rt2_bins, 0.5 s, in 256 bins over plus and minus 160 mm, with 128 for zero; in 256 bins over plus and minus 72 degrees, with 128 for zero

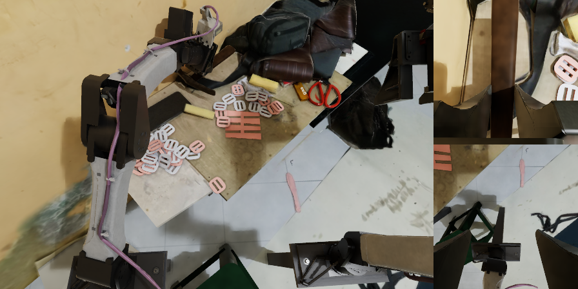R 268 -310 303, 47 2 -89, 1 -100 -1, 87. L 595 41 66, 58 -56 -60, -69 -72 0, 29. Camera 25 56 619, 44 -5 -89, -5 -100 3

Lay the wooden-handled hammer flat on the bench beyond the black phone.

0 128 128 128 128 128 128 0 128 129 118 128 129 128 255
